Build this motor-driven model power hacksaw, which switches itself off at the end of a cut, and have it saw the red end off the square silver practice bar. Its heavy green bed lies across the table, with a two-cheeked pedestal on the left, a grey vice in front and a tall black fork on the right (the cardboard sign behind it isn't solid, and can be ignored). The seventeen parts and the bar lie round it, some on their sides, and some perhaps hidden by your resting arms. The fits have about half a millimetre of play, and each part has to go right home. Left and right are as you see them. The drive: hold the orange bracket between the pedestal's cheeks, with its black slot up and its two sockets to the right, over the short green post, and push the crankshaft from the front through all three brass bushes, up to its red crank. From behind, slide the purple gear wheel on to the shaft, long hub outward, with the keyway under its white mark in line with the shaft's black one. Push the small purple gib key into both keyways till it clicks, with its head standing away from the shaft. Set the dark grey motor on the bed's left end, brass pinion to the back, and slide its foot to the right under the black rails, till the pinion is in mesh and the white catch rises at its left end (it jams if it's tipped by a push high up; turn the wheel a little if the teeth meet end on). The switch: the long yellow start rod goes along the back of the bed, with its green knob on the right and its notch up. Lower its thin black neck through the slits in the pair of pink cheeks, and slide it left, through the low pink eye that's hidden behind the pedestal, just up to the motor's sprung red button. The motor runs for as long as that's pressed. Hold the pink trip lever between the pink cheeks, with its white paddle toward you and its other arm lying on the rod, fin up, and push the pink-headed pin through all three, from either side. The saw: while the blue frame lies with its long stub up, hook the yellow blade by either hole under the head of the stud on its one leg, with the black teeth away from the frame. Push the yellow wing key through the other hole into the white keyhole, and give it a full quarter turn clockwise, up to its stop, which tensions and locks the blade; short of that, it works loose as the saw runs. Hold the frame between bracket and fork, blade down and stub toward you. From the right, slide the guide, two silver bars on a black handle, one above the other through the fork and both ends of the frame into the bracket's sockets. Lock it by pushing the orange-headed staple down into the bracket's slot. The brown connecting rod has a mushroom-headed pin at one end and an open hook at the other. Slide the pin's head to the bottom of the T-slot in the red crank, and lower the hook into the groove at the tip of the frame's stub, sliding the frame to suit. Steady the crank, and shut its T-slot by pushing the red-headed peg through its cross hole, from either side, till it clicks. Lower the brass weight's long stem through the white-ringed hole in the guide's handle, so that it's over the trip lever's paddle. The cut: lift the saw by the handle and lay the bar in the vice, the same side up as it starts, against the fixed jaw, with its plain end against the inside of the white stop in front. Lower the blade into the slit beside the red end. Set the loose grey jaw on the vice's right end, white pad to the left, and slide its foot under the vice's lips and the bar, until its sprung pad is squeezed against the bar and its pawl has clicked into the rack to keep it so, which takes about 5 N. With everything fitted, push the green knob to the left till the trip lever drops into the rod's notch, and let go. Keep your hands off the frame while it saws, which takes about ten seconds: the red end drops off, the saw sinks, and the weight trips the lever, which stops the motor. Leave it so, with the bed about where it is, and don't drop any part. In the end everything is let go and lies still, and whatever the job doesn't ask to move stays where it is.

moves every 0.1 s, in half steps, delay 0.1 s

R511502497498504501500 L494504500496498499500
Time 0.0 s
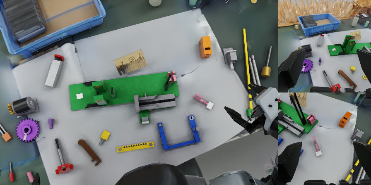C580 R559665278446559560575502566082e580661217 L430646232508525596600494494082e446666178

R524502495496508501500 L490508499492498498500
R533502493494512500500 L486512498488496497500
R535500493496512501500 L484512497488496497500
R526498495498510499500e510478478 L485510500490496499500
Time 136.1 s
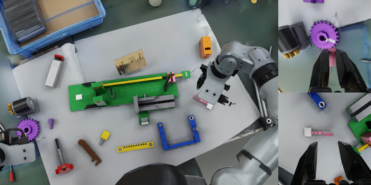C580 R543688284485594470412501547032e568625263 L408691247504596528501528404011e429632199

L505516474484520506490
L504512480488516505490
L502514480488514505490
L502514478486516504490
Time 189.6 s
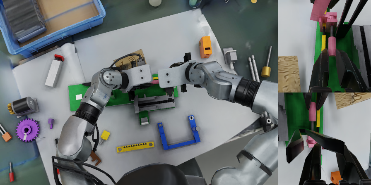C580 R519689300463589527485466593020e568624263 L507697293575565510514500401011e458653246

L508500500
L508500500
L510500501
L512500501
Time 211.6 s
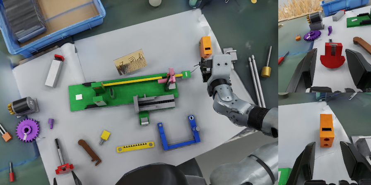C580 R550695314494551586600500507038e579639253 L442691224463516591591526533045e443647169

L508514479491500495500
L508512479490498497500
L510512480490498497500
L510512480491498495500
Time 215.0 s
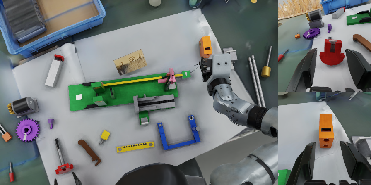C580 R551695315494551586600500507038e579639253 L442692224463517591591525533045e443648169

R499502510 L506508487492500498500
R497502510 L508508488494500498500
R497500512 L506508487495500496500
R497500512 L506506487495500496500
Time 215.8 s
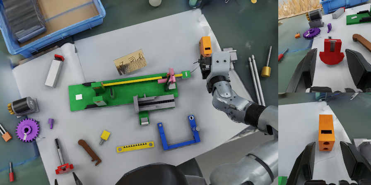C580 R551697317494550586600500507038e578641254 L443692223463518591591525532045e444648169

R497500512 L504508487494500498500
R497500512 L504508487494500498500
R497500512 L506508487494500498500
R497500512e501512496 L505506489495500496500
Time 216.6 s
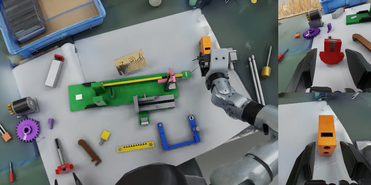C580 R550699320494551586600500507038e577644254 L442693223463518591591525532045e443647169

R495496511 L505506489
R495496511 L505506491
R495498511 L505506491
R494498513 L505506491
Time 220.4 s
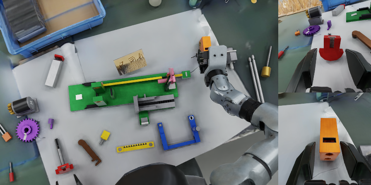C580 R549700322492550586600500509038e575646255 L443693222462520590591525532045e444647169

R502496501
R500498500
hold
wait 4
R502498501500502500461
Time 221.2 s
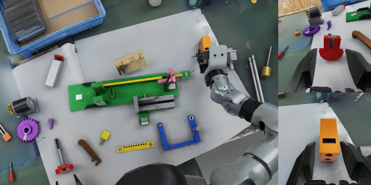C580 R550700322492550586600500509038e575646255 L443693222462520590591525532045e444647169

R502498501500500500461
R502500501500500500476
R502500501500500500475
R502498501500502500475
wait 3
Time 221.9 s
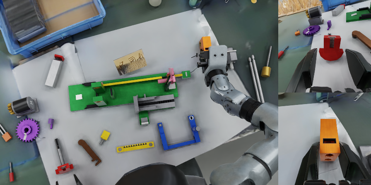C580 R550700322492550586600500509025e576646255 L443693222462520590591525532045e444647169

hold
L499502504
L498502506
L498502508
L497502510
L497502512
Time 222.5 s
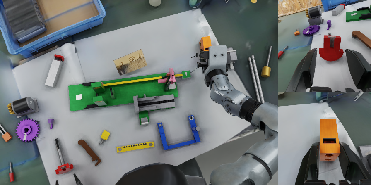C580 R550700322493550586600500508025e576645255 L443694222462521590591525532045e444647169

L497502512
L497502510
L497502510
L497502510
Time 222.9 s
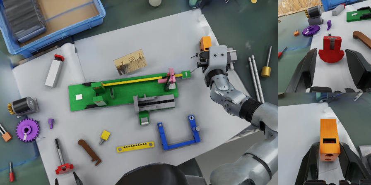C580 R550700322493550586600500508025e576645255 L442694224462521590591525532045e443648169

L495502511
L497502512
L497502512
L497500510
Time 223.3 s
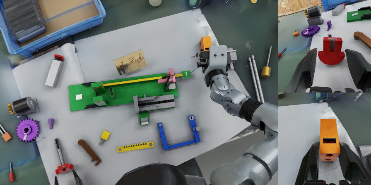C580 R550700322493550586600500508025e576645255 L442695225462521590591525532045e443648170

L497500512
L497500512
L497500512
L497500512
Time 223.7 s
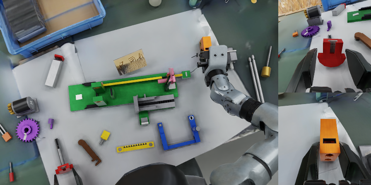C580 R550700322493550586600500508025e576645255 L441695226462521590591525532045e442649171

L497500512
L497502512
L497502512
L497500512
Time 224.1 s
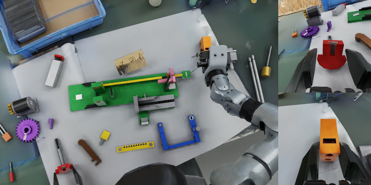C580 R550700322493550586600500508025e576645255 L441695228462521590591525532045e442649171

L495500509
L497500512
L497500512
L497500512
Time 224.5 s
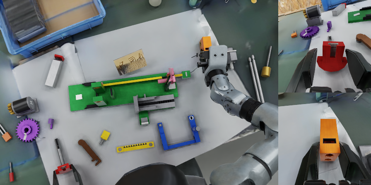C580 R550700322493550586600500508025e576645255 L440696229462521590591525532045e442649172

L497500510
L498498508
L498498506
L499498504
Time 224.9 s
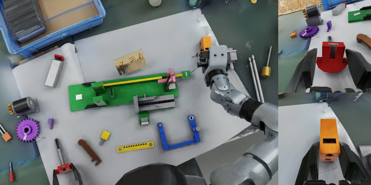C580 R550700322493550586600500508025e576645255 L440696230462521590591525532045e441650172

L501498504
L501498504
L501498504
L499498504
L499498504
L499498504
L501498504
L501498504
L499498504
L499498504
L499498504
L501498504
L501498504
L501498504
L499498504
L499498504
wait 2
L499498502500502500460
L499498502500502500460
L499498502500500500470
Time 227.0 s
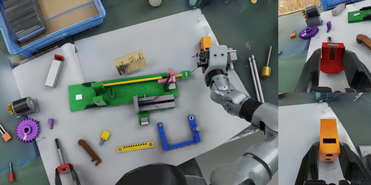C580 R550700322493550586600500508025e576645255 L440696230463521590591525532031e441650172

L500500500502500499469
L500500500501500498469
hold
hold
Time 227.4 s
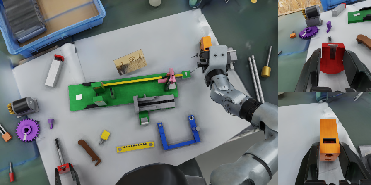C580 R550700322493550586600500508025e576645255 L440696230463521591592525531032e441649172

hold
hold
R500484500 L502482501
R500468500 L502466501
R494438498500498500490 L510440509506500493490
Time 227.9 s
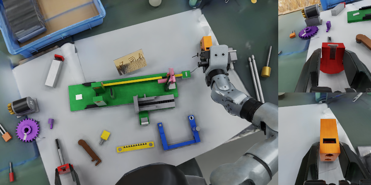C580 R550698322493549587600500508025e576644255 L440695229464523590592525531032e440648173

R485418494498494501490 L521422523513500485490
R480432490498492501490 L524440526515500484490
R473460486497490503490 L521464523515500485490
R474476488497490503490 L516482517512500489490
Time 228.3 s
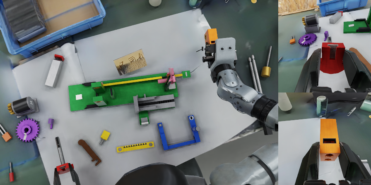C580 R550685322491549587599499510025e579635253 L443686231465523591593517531032e437641175

R479472492499492502490 L516488515510502488490
R479470494499492502490e507490490 L519490514508500488490
R479470492498490501490e508490488 L517490513508500488490
R481466494499490502490 L517490513508500488490
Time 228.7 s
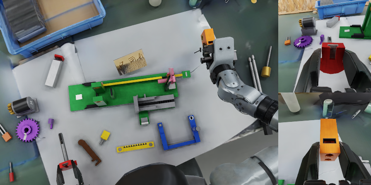C580 R547681320487550586599500515025e580632252 L445684234467521592594510532032e438642175

R484472497501494502490 L512492510507500491490
R481482493499492502490 L514494510507500491490
R477482491499488502490 L515494513507502490490
R474476490499486502490 L518494516508502488490
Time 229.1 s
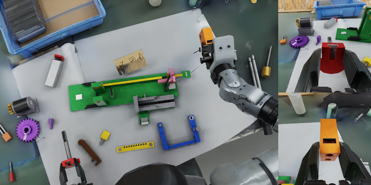C580 R545677319483550585598500520025e581630251 L447683235468520592595504532032e438644174

R470476489499486502490 L518494516508502486490
R472478488499486502490 L520494516510502486490
R472478488499484502490 L520494516510502486490
R479484492499488502490 L516494511507502490490
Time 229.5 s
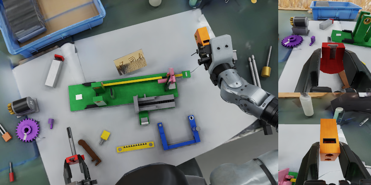C580 R541673318476549584596500528025e581627250 L450683238470519593595496531032e439646174

R476486491499488502490 L518494511507504490490
R472486488499486502490 L518492516510504488490
R468482487499484502490 L522490519513504485490
R467482486499482502490 L522490517511502482490
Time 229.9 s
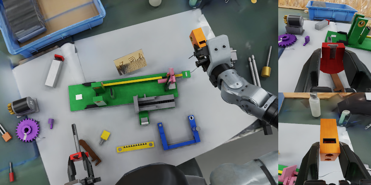C580 R537670316469549581594500535025e581625249 L453683240473518595595489529032e440649173

R467484486499482502490 L524490517511504482490
R478490490500488500490 L517490513510502488490
R476490489500488500490 L517490513510504488490
R472488488502484501490 L520488516512504487490
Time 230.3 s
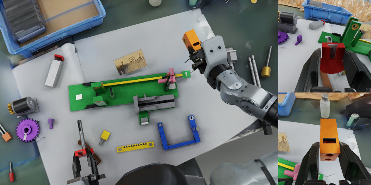C580 R532668314462549578590501543025e581624249 L456683242475516596594481527032e441652174

R468486487502482501490 L524488519515504484490
R467488486502480501490 L524488517513504483490
R468488487502482501490 L523490515513504485490
R467490486500482500490 L522488517513504485490
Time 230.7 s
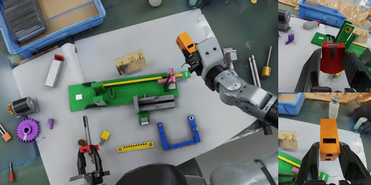C580 R527666311453549574585501553025e581624249 L460683245479512597592470524032e443656174

R465492486500482500490 L520486516515506485490
R465492486499480502490e501516504 L520486516513506485490
R465494484499480502490e501516504 L521486514513506485490
R468488487503482503490 L519486514512504487490
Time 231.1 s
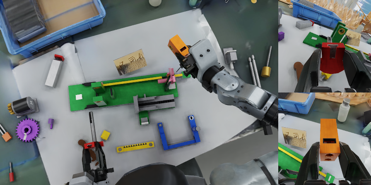C580 R522666308447550568579502561025e580625249 L463682247482509598590462520032e444659175

R467482491506482502490 L518486511513504489490
R465492486502480501490 L516484511513504489490
R463494485500480500490 L516484511512504489490
R465496484500480500490 L515484513512504489490
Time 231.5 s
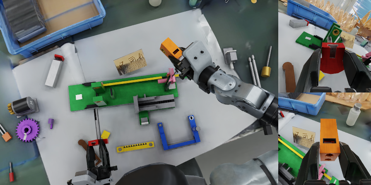C580 R516664306438548562571501570025e580626251 L466681249485505599588455516032e446662176

R470496487501484502490 L514484510512504489490
R470496487501484502490 L509486507510502493490
R468496487501482502490 L505488504507500496490
R467496486500480500490 L503488503507500498490
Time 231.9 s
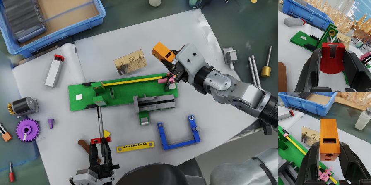C580 R512663304433548557565501576025e579628252 L468681250486504599586451514032e446663176

R467498484500480500490 L503488503506502500490
R471500485500484500490 L503488503506502500490
R471504485500484500490 L503486503506502500490
R469504485500482500490 L503486503506502500490
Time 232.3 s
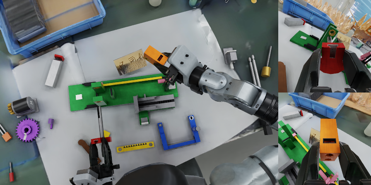C580 R506663301426547549555501583025e578630254 L468681250486504599586451514032e446664176

R467504484499480502490 L503486503506500500490
R470504483500482500490 L503486503507500498490
R473502486498484499490 L503486503507500498490
R471502485498484499490e488522513 L503486503506502500490
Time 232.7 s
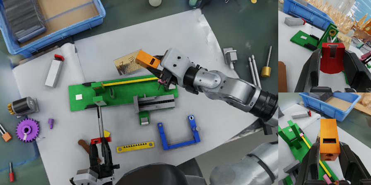C580 R501663299422547541547500588025e576632257 L468681250486504599586451514032e446664176

R469504485498482501490e485524515 L503486503506502500490
R467500484501480502490 L503486503507502498490
R469498485502482501490 L503486503507502498490
R471500485502484501490 L503486503507502498490
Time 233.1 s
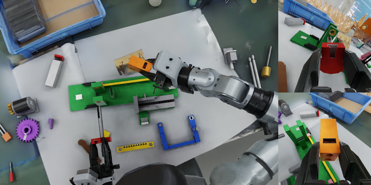C580 R496664296418547533538501593025e574635259 L468681250486504599586451514032e446664176

R470504483500482500490 L501486502507500498490
R470506483499482502490 L501486504506500500490
R468504482499480502490 L503486505506500500490
R466506482500480500490 L503486503506500500490
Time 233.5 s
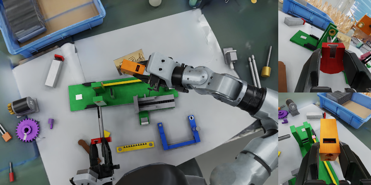C580 R492664294415547525528500596025e571637261 L468681250486504599586451514032e446664176

R468502482500482500490 L503484503509502498490
R470506483500482500490 L503484503509502498490
R470506483500482500490 L503484503509502498490
R466506480499480502490 L501486502506500500490
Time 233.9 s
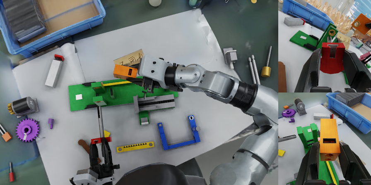C580 R487665292413547516518500598025e568638264 L468681250486504599586451514032e446664176

R466504480499480502490 L501486502506500500490
R470502483499482502490 L501486502506500500490
R471502483499484502490 L503486503506502500490
R473502484499484502490 L503486503506502500490
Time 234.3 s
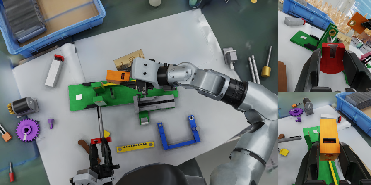C580 R482667289412547507508500600025e564640266 L468681250486504599586451514032e446664176

R471502483499484502490 L503488503
R473500486501486502490 L503488503
R477500485501488502490 L503488503
R479500486501488502490 L503488503
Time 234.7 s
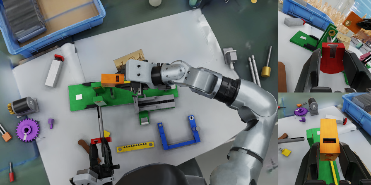C580 R479668287412547500500500600025e561641268 L468681250486503599586451514032e446664176

R479498486499488502490 L503488503
R481496488499490502490 L501490502
R482496489499490502490 L501492502
R483498487501492504490 L501492502
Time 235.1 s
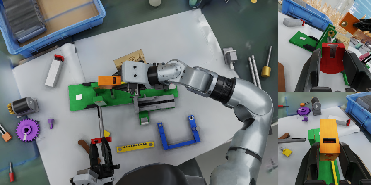C580 R477669287412547497496500600025e559642268 L468680250486503599586451513032e446664176

R483498487501492504490e487514502 L499494502
R483496487499492504490 L499494502
R484498489499492502490 L499494502
R488496492499494502490 L499494502
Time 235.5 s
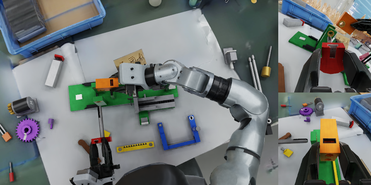C580 R475670285412546494493500600025e557643269 L468680250487503599586451513032e446664176

R486496490499492502490 L499494502
R485496487499492504490 L499494502
R483496487501492504490 L499496502
R483496487501492502490 L499496502
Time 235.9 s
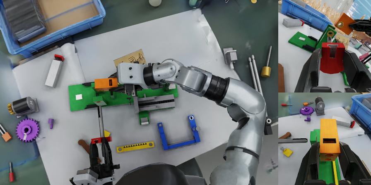C580 R474671285412547492491500600025e556644269 L468680250487502599586451513032e446664176

R485498487499492502490 L499496502
R485498487499492502490 L500496500
R485496487499492504490 L500496500
R487494488499494504490 L500496500
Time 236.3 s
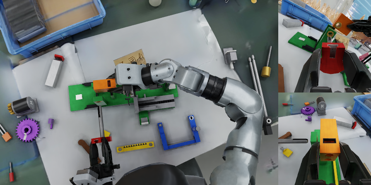C580 R473672285412547490489500599025e555644269 L468680250487502599586451512032e446664177

R489492488499494502490
R491492489
R491492489
R491494489
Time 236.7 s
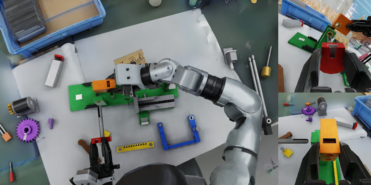C580 R473672285412547489488500599025e555645269 L468679250487501599586451512032e446664177

R491492489
R491492489
R491492489
R491494489
R491492489
R494494492
R494494492
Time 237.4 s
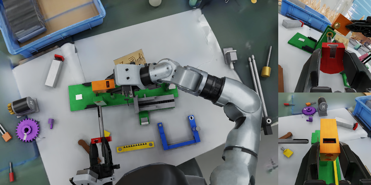C580 R472671284412546488487500599025e554645269 L468679250487501599586451512032e446664176

R494494492
R494496492
R494496492
R494494492
R494494492
R494494492
R494496492
R494494492
R495496494
R495496494
R495496494
R495496494
R495496494
R493496494
R492494491499498504490
R491494489
R492496491
R494496492
R499498498
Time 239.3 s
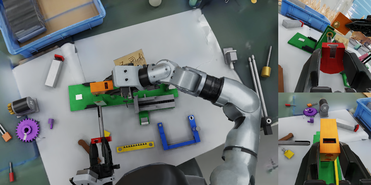C580 R472671283412546488486499599025e554645269 L468679250487501599586451512032e446664176

R500498500
R502500501
hold
hold
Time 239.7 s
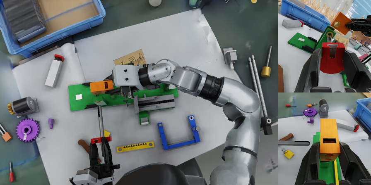C580 R472671284412545488486499599025e554645269 L468679250487501599586451512032e446664176

hold
hold
hold
hold
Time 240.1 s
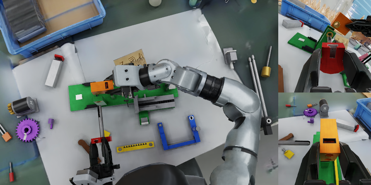C580 R472671284412545487486500599025e554645269 L468679250487501599586451512032e446664177

hold
R498500499 L499498504
R497502497498500499490 L500498506502498499490
R495504496 L500498508
R495504494 L498500508
R497504497 L498502506
R499504498 L497504503
